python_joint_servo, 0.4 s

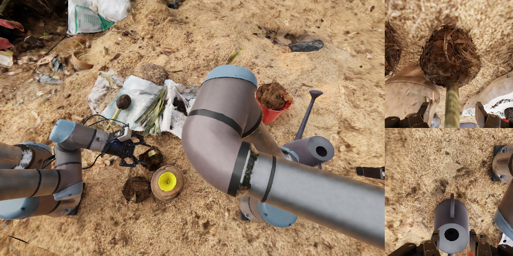R joints -21 -131 118 -73 -79 -109, 110 -674 320, 22 -1 -98, 3 100 0, 46. L joints 20 -85 153 -202 -109 21, 189 45 132, -8 -74 -67, 99 -14 3, 66. Camera 46 -163 788, 38 2 -93, 2 -100 -1
right.servo_j([-0.366, -2.293, 2.068, -1.273, -1.372, -1.905])
right.gripper.move(0.046)
left.servo_j([0.341, -1.486, 2.669, -3.532, -1.894, 0.369])
left.gripper.move(0.066)

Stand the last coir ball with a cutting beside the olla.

left.servo_j([0.425, -1.968, 2.587, -2.946, -1.952, 0.433])
left.gripper.move(0.088)
